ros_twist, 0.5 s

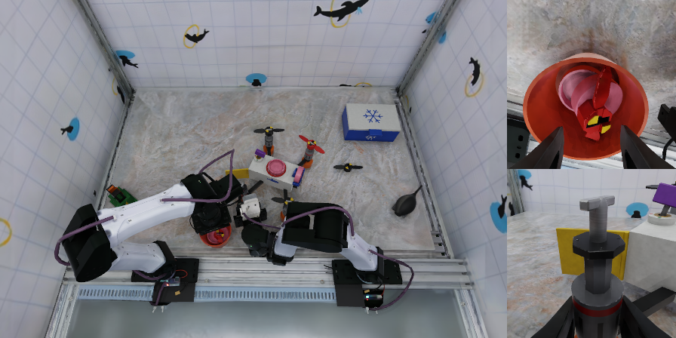R 224 67 75, 96 26 -6, 26 -97 1, 30. L 113 150 91, 1 -1 -100, 34 -94 1, 39. Camera -172 14 950, 49 2 -87, 1 -100 -2

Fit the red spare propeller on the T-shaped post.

right_twist: {linear: {x: 0.000, y: 0.000, z: 0.000}, angular: {x: 0.00, y: 0.00, z: 0.00}}
right_gripper: {position: 0.000}
left_twist: {linear: {x: 0.070, y: 0.049, z: 0.009}, angular: {x: -0.04, y: 0.03, z: 0.68}}
left_gripper: {position: 0.045}
